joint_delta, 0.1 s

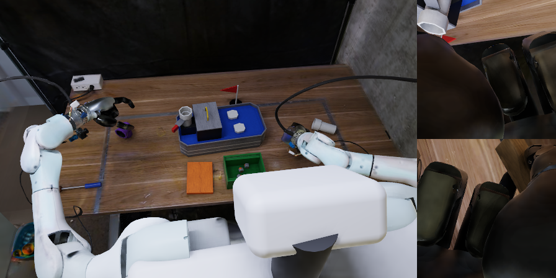R joints -25 -80 -64 -137 -67 -26 50, 463 -291 76, 8 -34 -94, -96 -28 2, 14, tips 38 -145 240, 38 -169 240, 32 -137 143, 51 -142 133, 63 -144 118. L joints 54 50 -18 -93 1 -22 -56, 530 340 264, 2 -62 -78, 100 3 0, 82, tips -52 121 237, -54 217 236, -17 148 143, 1 155 132, 19 160 122. Camera -149 142 1039, 58 -7 -81, -12 -99 0

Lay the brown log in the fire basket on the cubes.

R478516477522442497514486t500500500i500500500l500500500 L500500500500500500500502t500500500i500500500
